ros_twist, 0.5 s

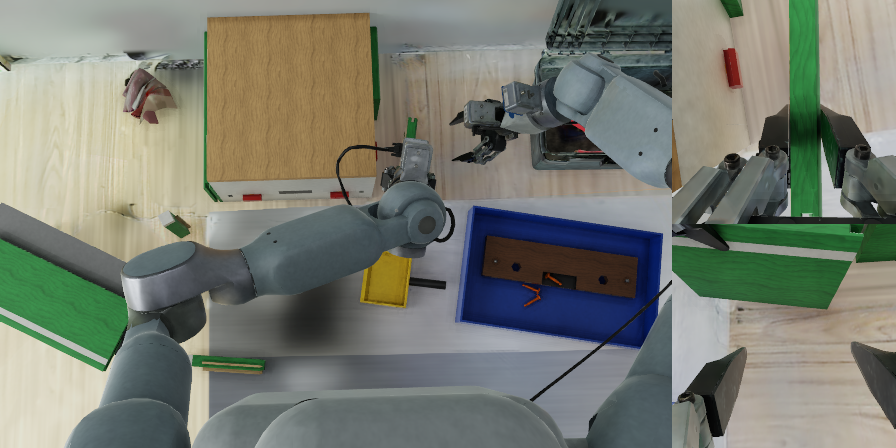R 501 -203 127, 0 53 -85, 100 0 0, 69. L 450 -111 129, 46 -9 -89, -17 -99 1, 18. Camera 133 31 1330, 18 -1 -98, -3 -100 0

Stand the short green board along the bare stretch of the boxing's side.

right_twist: {linear: {x: 0.000, y: 0.000, z: 0.000}, angular: {x: 0.00, y: 0.00, z: 0.00}}
right_gripper: {position: 0.070}
left_twist: {linear: {x: 0.002, y: 0.005, z: -0.010}, angular: {x: 0.00, y: -0.02, z: 0.02}}
left_gripper: {position: 0.000}
